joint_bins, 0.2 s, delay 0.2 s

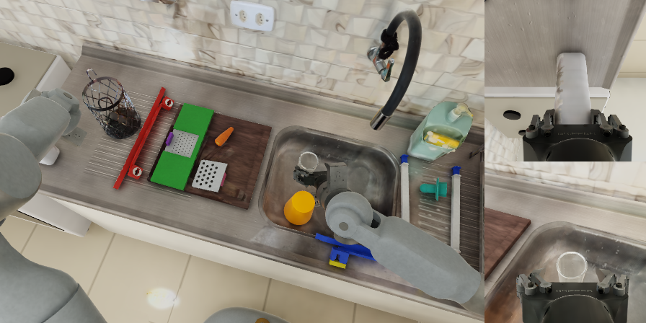R joints 4 59 -58 101 108 -24 56, 597 8 156, 67 25 -70, 34 -94 0, 84. L joints 111 51 -7 -76 -25 11 40, 423 794 246, 1 71 -71, -100 0 -1, 52. Camera 173 102 1025, 40 11 -91, 27 -96 0

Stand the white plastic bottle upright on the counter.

128 128 128 128 128 128 128 209 128 128 128 128 128 128 128 220
